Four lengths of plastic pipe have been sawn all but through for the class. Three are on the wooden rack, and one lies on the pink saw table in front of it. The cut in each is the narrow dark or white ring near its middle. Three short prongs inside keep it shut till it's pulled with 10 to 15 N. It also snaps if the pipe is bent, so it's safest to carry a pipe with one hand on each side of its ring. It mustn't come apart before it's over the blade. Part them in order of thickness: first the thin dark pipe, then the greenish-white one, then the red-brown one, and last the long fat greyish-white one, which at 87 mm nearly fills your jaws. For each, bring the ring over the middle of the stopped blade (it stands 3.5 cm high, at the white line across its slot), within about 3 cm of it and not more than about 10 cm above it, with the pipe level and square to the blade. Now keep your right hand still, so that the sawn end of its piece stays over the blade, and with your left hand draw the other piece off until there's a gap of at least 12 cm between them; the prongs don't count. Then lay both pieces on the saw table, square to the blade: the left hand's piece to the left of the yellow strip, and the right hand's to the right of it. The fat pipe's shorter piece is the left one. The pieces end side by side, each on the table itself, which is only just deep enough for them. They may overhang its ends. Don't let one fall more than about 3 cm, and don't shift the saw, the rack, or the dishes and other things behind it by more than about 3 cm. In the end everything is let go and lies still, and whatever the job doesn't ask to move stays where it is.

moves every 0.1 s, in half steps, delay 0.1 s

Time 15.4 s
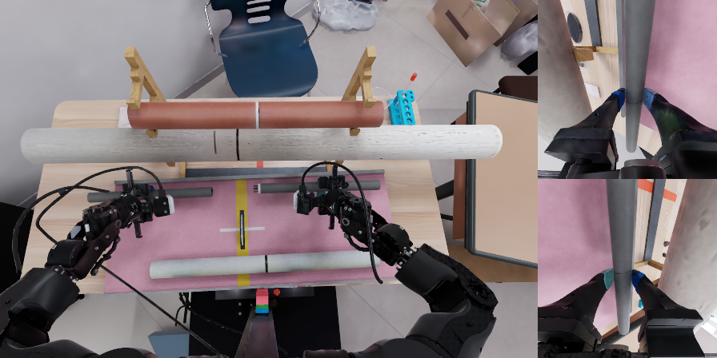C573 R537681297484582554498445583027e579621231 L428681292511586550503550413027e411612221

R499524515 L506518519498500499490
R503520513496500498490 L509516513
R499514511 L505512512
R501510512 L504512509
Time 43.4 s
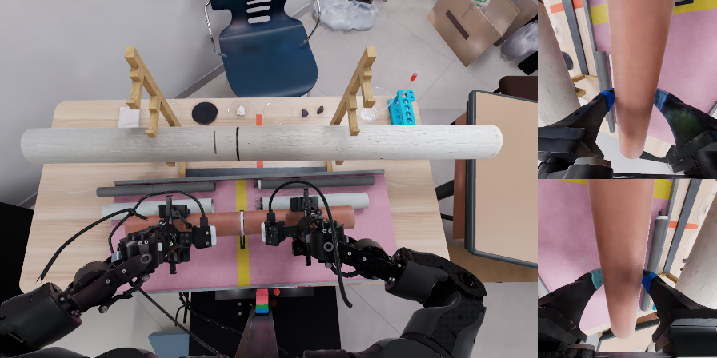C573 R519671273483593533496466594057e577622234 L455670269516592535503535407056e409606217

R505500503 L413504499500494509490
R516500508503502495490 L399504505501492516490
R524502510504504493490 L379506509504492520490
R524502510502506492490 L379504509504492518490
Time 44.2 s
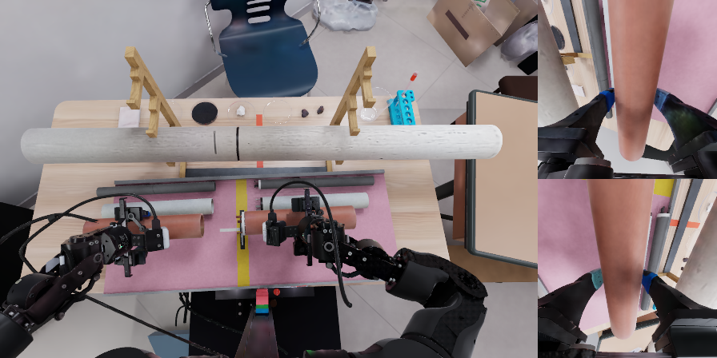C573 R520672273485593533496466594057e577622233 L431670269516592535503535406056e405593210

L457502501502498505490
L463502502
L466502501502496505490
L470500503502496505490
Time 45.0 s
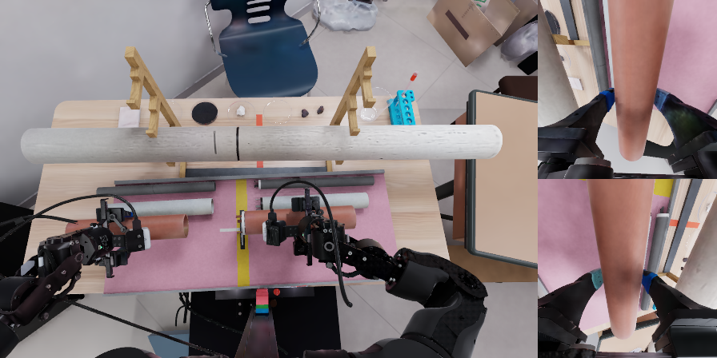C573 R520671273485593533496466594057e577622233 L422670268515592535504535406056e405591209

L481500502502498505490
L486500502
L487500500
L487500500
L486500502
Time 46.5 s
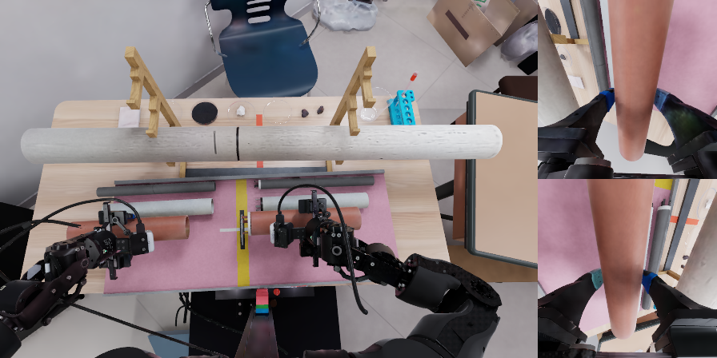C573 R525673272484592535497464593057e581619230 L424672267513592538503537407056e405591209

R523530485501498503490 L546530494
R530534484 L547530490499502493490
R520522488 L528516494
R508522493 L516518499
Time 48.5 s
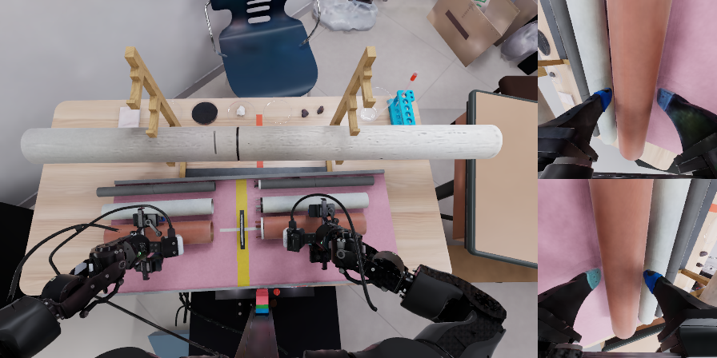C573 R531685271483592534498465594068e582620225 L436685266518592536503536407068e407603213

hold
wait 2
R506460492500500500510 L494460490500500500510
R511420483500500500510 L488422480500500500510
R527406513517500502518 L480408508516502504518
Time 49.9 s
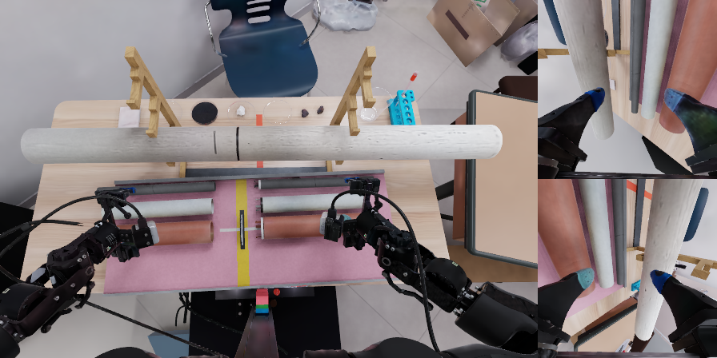C573 R548662285480572567498432573091e592602216 L427662280517572567502568426091e405590209

R547496539521504497500 L480490548524500501500
R543494539522504500500 L478488549526500502500
R546490550529500501500 L476484562532500503500
R545496540523502498500 L481488551526500502500
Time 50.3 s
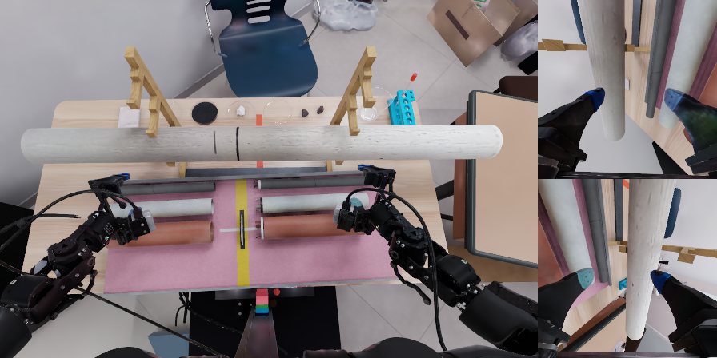C573 R557660294480558579499419559091e592602216 L424661290517559579501580440091e406596211

R538500544521502499500 L482492554524500501500
R531498549521500502500 L482494558526500502500
R533498546520504501500 L485494553521500502500
R519498543513504500500 L489496544513500502500
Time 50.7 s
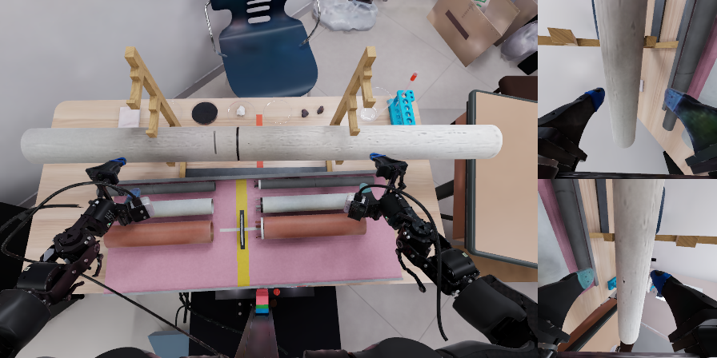C573 R564661303481546586499412547091e591606218 L421661300517546587500588453091e407604215

R507502539507500499500 L494498539509500500500
R503500535 L499500533506500501500e513532511
R506500528504502500500 L497500528e512528508
R503498521e490520506 L497502519503498499500
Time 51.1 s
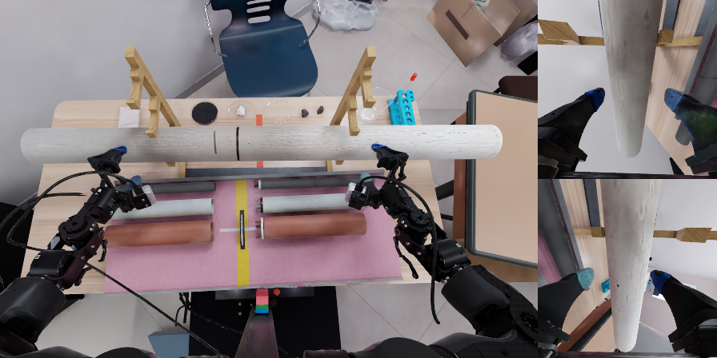C573 R565662309481543588499410543091e589611221 L421661308517541590499591458091e410610218

R501498521e491518504 L497504514
R503500517504500502500 L498502517504500500500
R504504515 L497498519
R503500517 L497496519
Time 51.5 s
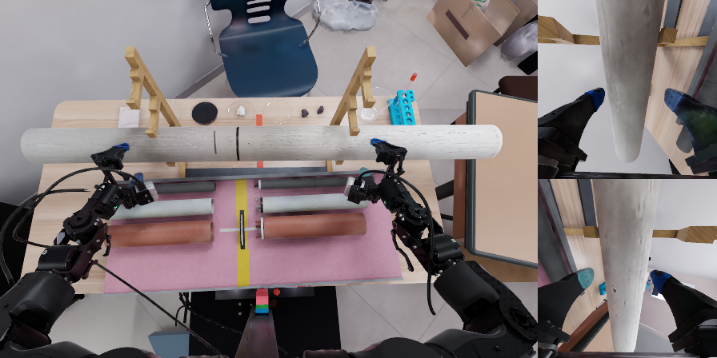C573 R565663312481541589500409542091e587614222 L421664310516541590500591458091e411613220

R502496514 L497494514
R500494509 L498494508
R502494505 L498494504
R500494504 L498494504
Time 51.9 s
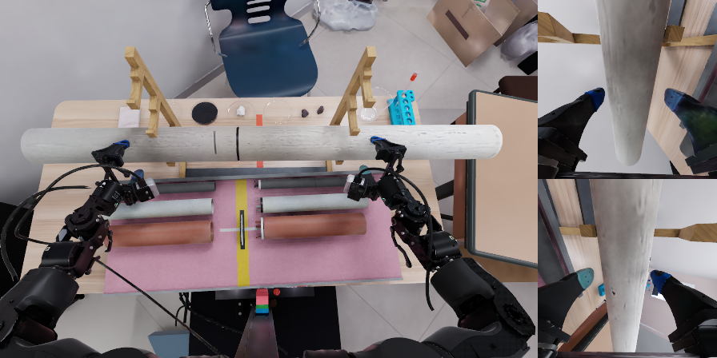C573 R565663314481541589500409541091e586615223 L421664312516540590500591459091e412614221

R501496503 L498494504
R501496503 L498494504
R501496503 L498496504
R501496503
hold
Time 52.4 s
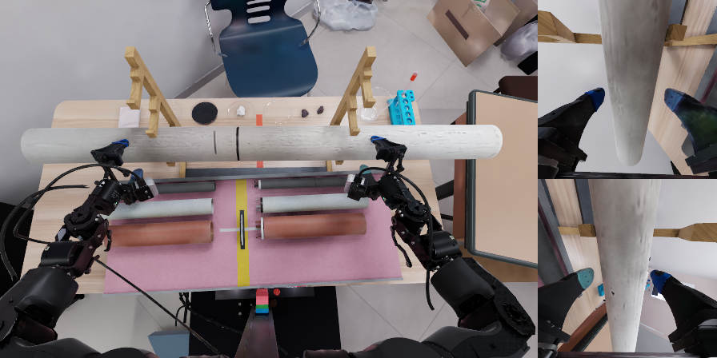C573 R565663314481541589500409541091e586615223 L421663312516540590500591460091e412614221

hold
hold
R496506513502502501500 L501504516
R492512525 L500508527
R489512526500502500500 L499508529
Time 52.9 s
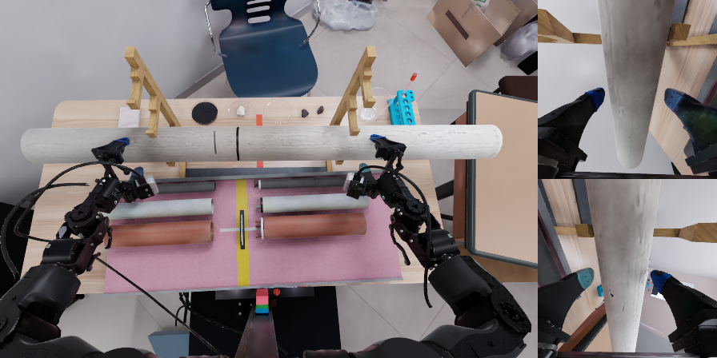C573 R565663316481540590500409540091e585616224 L421663314517540590500592460091e413615223

R496508521 L498508521
R498508517 L500508518
R499508515 L502508514
R497506514 L503508513
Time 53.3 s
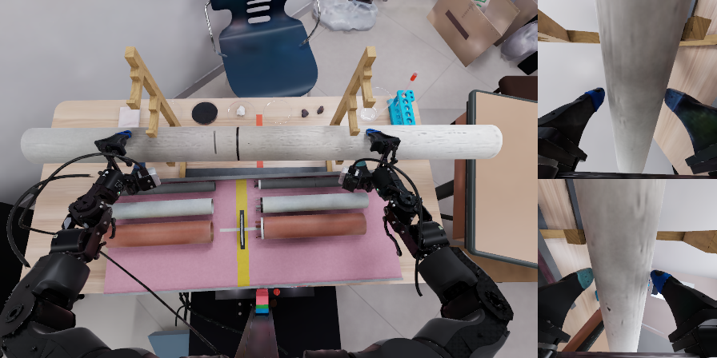C573 R564665320482540590500408540091e582619228 L421665319516540590500592460091e416617227

R496506512 L503508513
R498506513 L503508513
R497506510 L502506510
R500504504500500500460 L501504503500502500460
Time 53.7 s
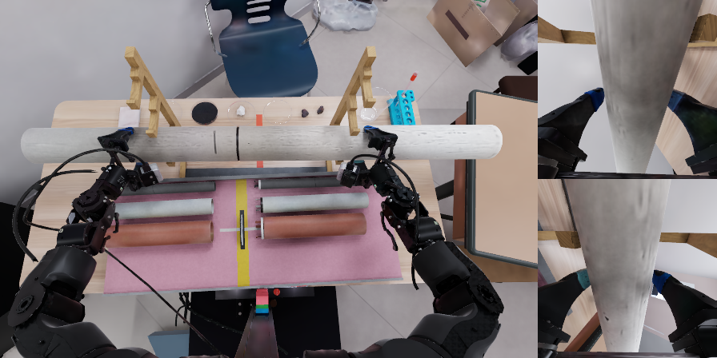C573 R563666323482539590501408540091e580620230 L421666322516540590501592460091e418619229

R499502502500500500460 L500502500500502500460
R499500502500500500460 L500498500502500501460
R500500500500500500460 L500498500502500501460
R500500500500500500460 L500500500502500501460
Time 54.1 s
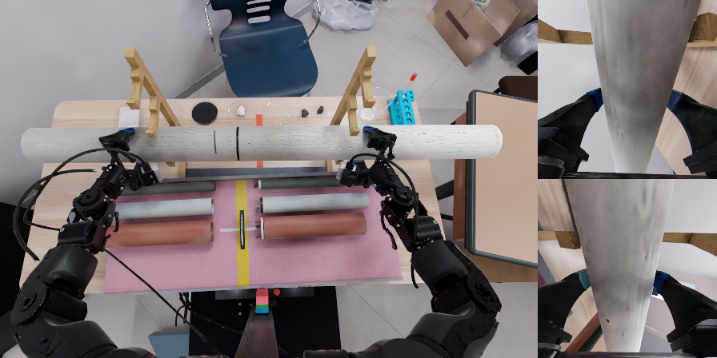C573 R563667323482540590500409541088e580620231 L421666322517540590500591459087e419619230

hold
hold
hold
hold
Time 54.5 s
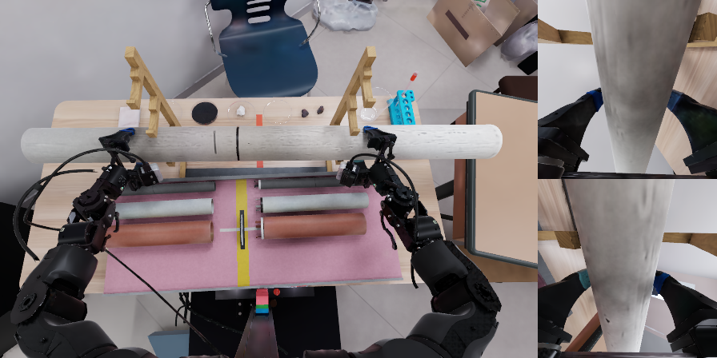C573 R563667323482540590500409540088e580620230 L421666322517540590500592460087e418619230

R499480502 L500480500
R497460501 L500460500
R494452495498498499490 L503452495497502501490
R496444494500500500490 L505444494498502499490
R498452472497500501490 L505458471497502496490
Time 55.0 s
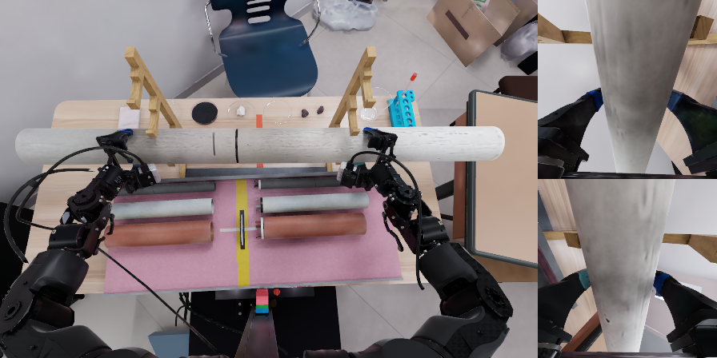C573 R563665321483547587500412547088e583617228 L421664319515546588499589454087e415615227

R497466452497498501490 L507470450495502497490
R499482444495498502490 L508484444492502498490
R501484445495498502490 L507484441492500498490
R500480446495498502490 L508482439493500496490
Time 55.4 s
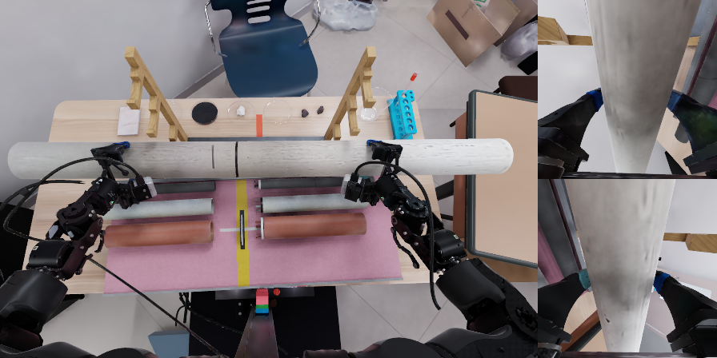C573 R563663309483554582500416555088e588611222 L421662308516553583499584446087e410608219

R500480451496498503490 L507482445495500497490
R500482451497498501490 L507484445495500497490
R502484447496498500490 L510486440495500497490
R502486452495498502490 L508490444494498499490
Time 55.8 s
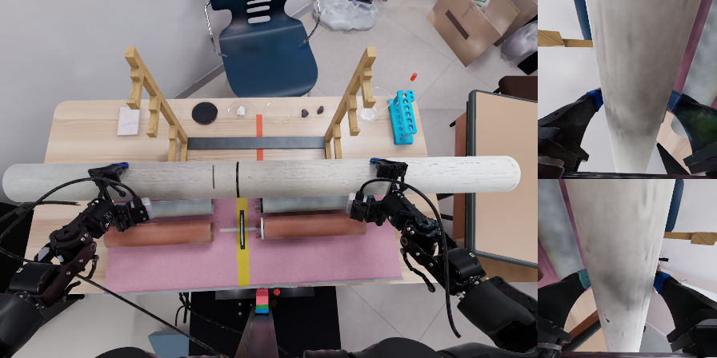C573 R564663297482561577499421561088e592603216 L422662294515560579500580440087e406599212

R505488451495498502490 L510490445494498499490
R504488453497498501490 L510488445495500497490
R503490454497498501490 L508490448495500497490
R501488476 L505490471
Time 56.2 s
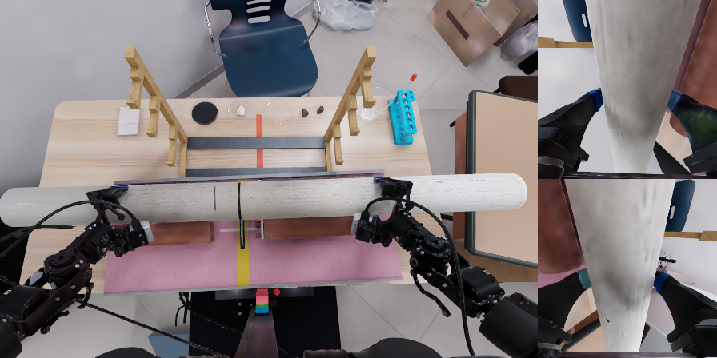C573 R565663285481566572498426567088e594594212 L423662281515566574501575434087e405590209

R501486485502498501490 L506490479500498500490
R501486485502498501490 L506488479500498500490
R500488482499500502490 L507492477
R498490486 L505492482499500497490
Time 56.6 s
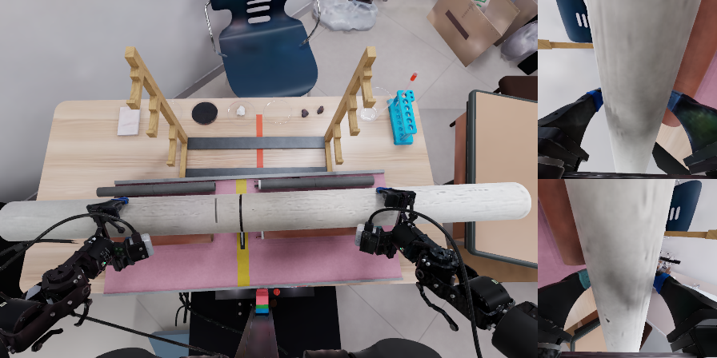C573 R566664279481569570498429570088e594590211 L424663274514568572501572431087e406585208

R500488491504500502490 L505490489
R499488493 L504490493
R500488496504498502490 L505492494501500498490
R499488497 L504492493
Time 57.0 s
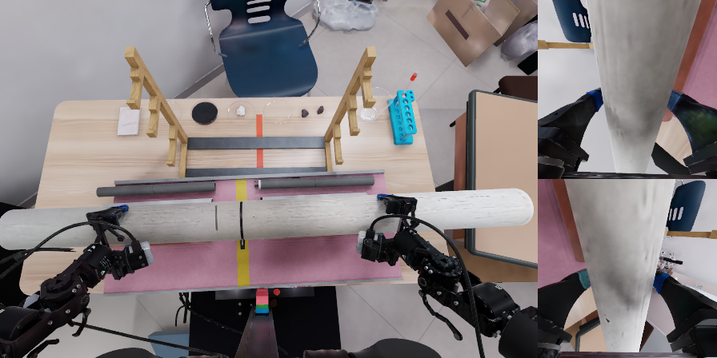C573 R566664276481571568497430572088e594587210 L425663270514570570501571430087e406583207

R499488497502498501490 L504492493
R496488498 L503492495501500498490
R496488503 L501490503
R497488505 L501490507
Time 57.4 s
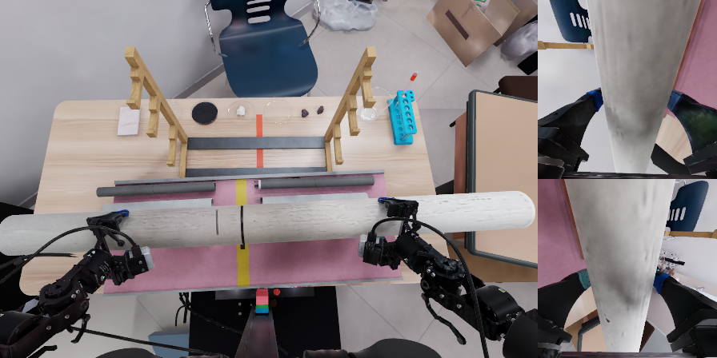C573 R567664274481572567497431573088e594585210 L425663268514571569502570428087e406581207

R496488507 L501490507
R496488507 L503490508
R496488507 L501490507
R496488507 L503492508
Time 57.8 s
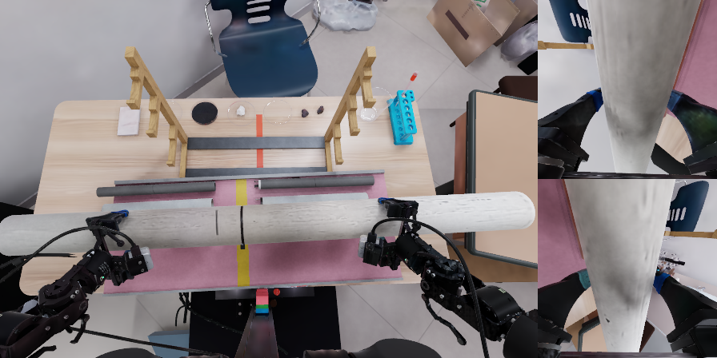C573 R567664274481572567497431573088e594585210 L425663267514571569502570428087e406581207

R496490507 L501494507
R496492507 L502496505
R497496505 L501498503
R498496504
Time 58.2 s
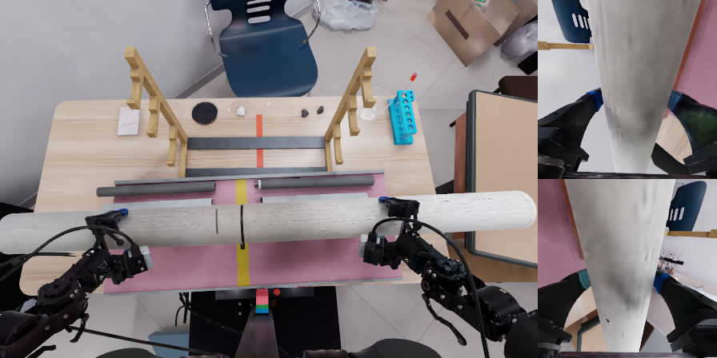C573 R567663274481571568497431572088e594585210 L425662268515570570502571429087e406581207

R496498503
R496498503
hold
L487500500
L471500499
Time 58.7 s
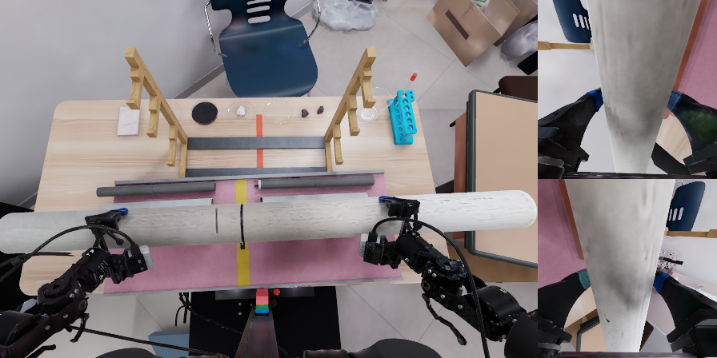C573 R567663274480571568497430572088e594585210 L425662268515569570502571430087e406581207

L457500496
L448504496
R511502501 L442504495499494506490
R515502501500504496490 L437504495498494508490
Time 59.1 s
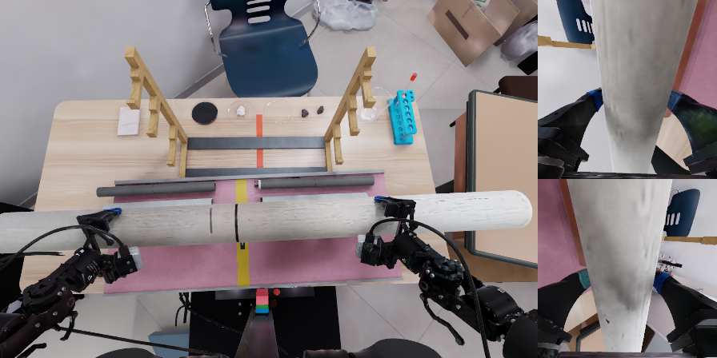C573 R563662274476569568498430571088e594585210 L422661268520568570503571430087e406580207

R521502502499506493490 L428504495497492510490
R526504502500506491490 L416502494497490514490
R534504504499508488490 L396498493496488516490
R541506503499510488490 L378494493496486516490
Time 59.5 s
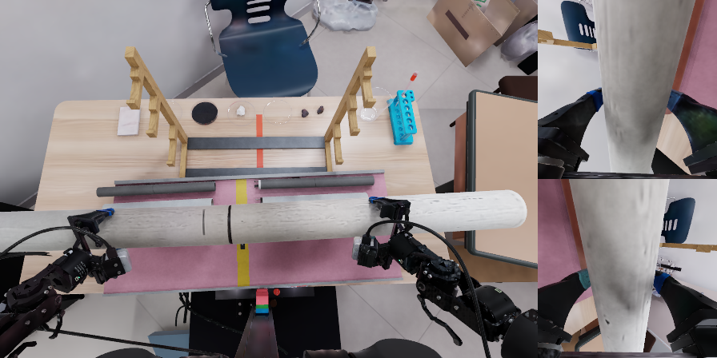C573 R560662274471568567498429571088e594585210 L418661268526567570503571430087e406580207

R549506505498512486490 L367492493497482519490
R547506505498512486490 L403494494498486517490e502490510
R504502497 L462500492e499500511
R487500498 L470506492
